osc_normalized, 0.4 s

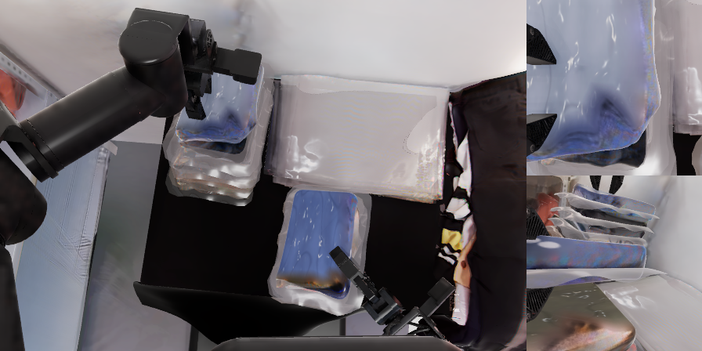R 224 -124 152, 71 61 -33, -6 -43 -90, 38. L 517 195 235, -1 0 -100, -99 11 1, 50. Camera 169 37 1044, 24 2 -97, 8 -100 0

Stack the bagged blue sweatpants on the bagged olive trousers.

[-0.013, -0.008, -0.059, 0.000, 0.000, 0.000, 1.00, 0.000, 0.000, 0.000, 0.000, 0.000, 0.000, 0.03]
